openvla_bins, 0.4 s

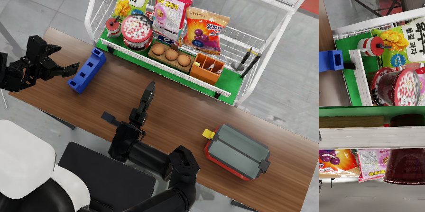R -23 -81 1169, 41 -89 20, -1 -22 -98, 53. L -323 -190 1121, 46 -41 79, 78 61 -14, 92. Camera 1249, 0 -24 -97

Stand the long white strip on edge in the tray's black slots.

done
